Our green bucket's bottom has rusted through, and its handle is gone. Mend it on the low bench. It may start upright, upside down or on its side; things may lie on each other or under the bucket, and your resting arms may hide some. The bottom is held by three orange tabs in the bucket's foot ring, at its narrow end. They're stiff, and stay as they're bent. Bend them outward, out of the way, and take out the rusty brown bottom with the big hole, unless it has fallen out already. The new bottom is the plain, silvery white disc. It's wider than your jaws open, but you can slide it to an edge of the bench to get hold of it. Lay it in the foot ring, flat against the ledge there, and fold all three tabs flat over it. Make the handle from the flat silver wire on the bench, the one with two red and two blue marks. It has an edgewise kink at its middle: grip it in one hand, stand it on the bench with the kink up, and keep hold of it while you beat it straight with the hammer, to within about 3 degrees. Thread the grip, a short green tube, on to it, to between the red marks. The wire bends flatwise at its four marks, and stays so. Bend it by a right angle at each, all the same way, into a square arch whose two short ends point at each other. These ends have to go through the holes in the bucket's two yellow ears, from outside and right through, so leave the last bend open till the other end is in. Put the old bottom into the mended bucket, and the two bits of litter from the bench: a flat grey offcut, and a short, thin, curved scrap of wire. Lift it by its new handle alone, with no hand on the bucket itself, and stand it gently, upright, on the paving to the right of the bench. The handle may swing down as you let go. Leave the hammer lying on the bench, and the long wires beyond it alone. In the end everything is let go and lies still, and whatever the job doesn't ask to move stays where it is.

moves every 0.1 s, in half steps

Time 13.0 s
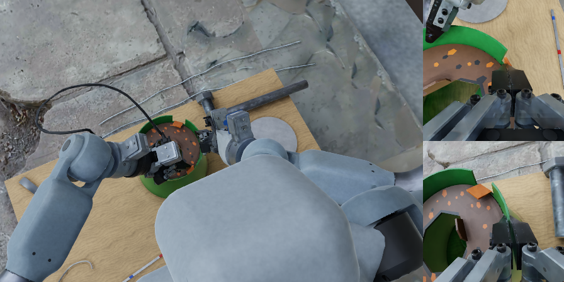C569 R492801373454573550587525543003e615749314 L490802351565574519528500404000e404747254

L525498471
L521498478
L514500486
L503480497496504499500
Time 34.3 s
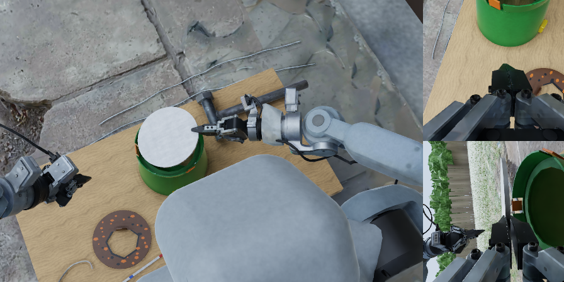C569 R491783367404526506526597504005e631732312 L434787339547579540565500424000e380694226

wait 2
R502524501502504501496
R504550499502506501496
R502560494
R499550497
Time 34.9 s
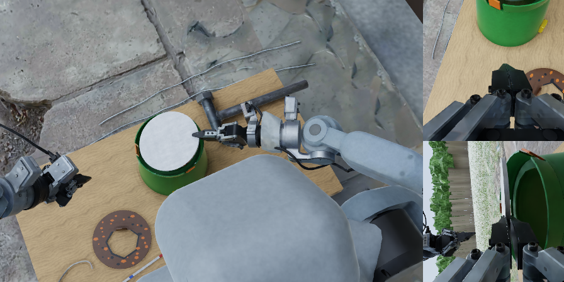C569 R491791366404525509525597504005e629736310 L434787339547579540565500424000e380694226

R497532501e492508510
R497524501e495500513
R500508500501500498514
R500496500500500500514
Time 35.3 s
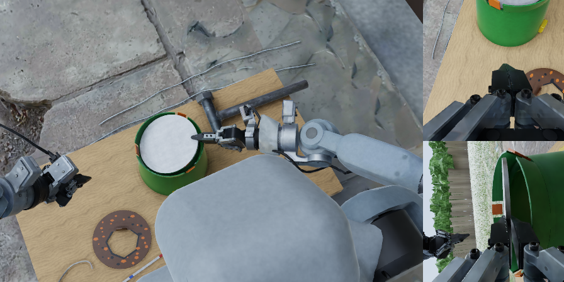C569 R490794366404525509525597504010e628737312 L434787339547579540565500424000e380694226

R500494500500500500512
hold
R502502501504500484500
R502506501505500468500
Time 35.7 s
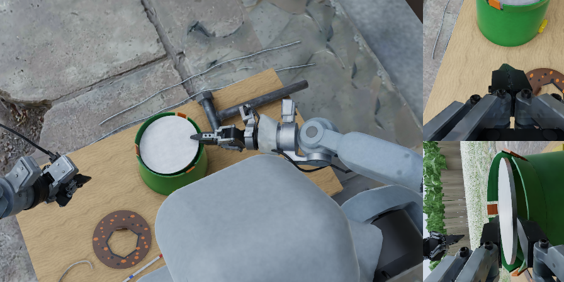C569 R491796366406533509534594504018e629735313 L434787339547579540565500424000e380694226

R498496499507500464500
R496494499507500464500e504474529
R494492498507498464500e498484529
R493494495507498464500
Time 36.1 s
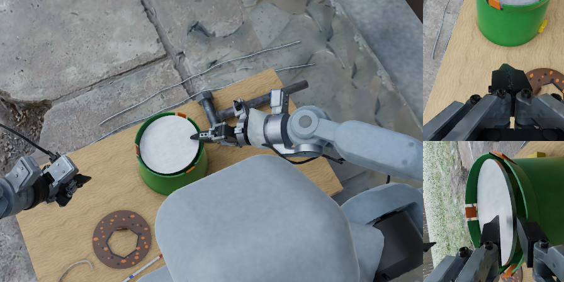C569 R491796367419558511559581508018e630730317 L434787339547579540565500424000e380694226

R507484498505498481500
R521474501
R536482507503500497500
R535484504
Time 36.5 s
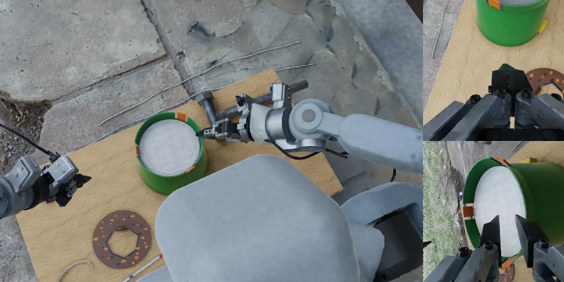C569 R495792367422562512563577510018e632725319 L434787339547579540565500424000e380694226

R523490502516500486500
R514498503531502473500
R499496491534500470509
R494496487534500470509
